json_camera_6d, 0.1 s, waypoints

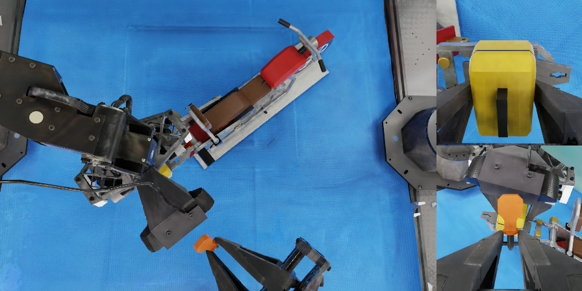R 0 122 367, -74 -60 31, 64 -77 2, 11. L -111 28 494, -4 19 98, -79 60 -15, 45. Camera 675, 4 -19 -98
{"right": {"position": [0.000, 0.122, 0.367], "rotation": [-0.225, -0.207, -0.952, 0.635, -0.772, 0.017], "gripper": 0.011}, "left": {"position": [-0.111, 0.028, 0.494], "rotation": [0.615, 0.779, -0.124, -0.788, 0.599, -0.146], "gripper": 0.045}}

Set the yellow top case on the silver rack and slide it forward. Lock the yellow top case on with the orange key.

{"right": {"position": [0.000, 0.121, 0.368], "rotation": [-0.222, -0.203, -0.954, 0.633, -0.774, 0.018], "gripper": 0.000}, "left": {"position": [-0.108, 0.025, 0.494], "rotation": [0.616, 0.777, -0.130, -0.787, 0.599, -0.147], "gripper": 0.000}}
